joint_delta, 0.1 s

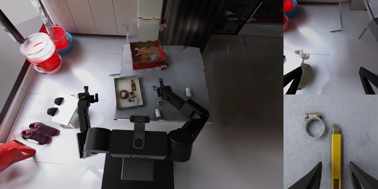R joints -48 32 69 -85 -59 -30 62, 513 -165 25, 34 10 -93, 30 -95 1, 46. L joints 2 -23 20 102 26 -13 -59, 432 408 100, 78 3 -62, 2 -100 -3, 99. Camera -160 -11 1255, 47 1 -88, 4 -100 1

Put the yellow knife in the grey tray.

R511499498510493509493501
